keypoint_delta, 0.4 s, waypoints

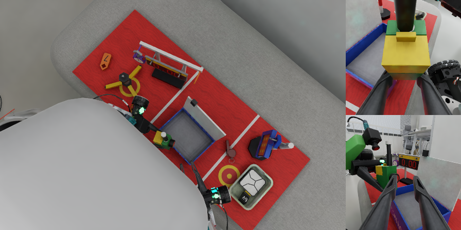R 37 638 -28, -26 -25 93, 96 -2 27, 23. L -30 687 40, 86 36 -37, -35 -12 -93, 28. Camera 795, 0 99 15, 100 0 0

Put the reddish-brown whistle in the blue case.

R611488392504592508514594506 L454477615454521468448511408
